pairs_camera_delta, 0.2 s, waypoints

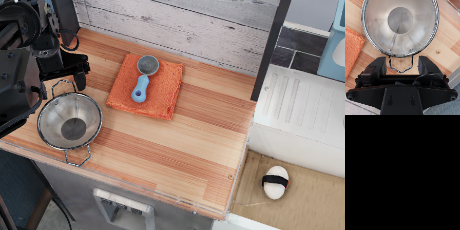R -172 -45 667, 0 49 87, -96 24 -14, 48. Camera 608, 0 -47 -88

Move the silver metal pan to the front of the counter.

position x=-1 y=+1 z=+10 rotation rx=+2.2 ry=-0.3 rz=+0.2 grip=+1
